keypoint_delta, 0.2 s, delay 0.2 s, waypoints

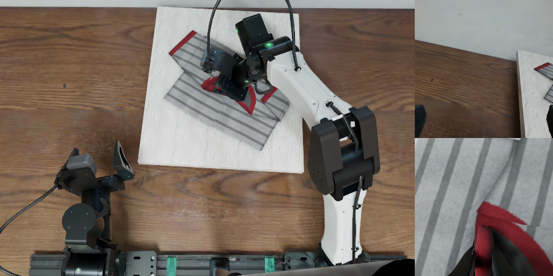R 33 794 409, -55 83 9, 30 10 95, 12. L -232 714 218, -12 10 99, 98 -17 13, 92. Camera 904, 1 95 33, 100 -1 0

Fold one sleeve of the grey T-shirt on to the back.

R507478509486490511479488488 L500500500
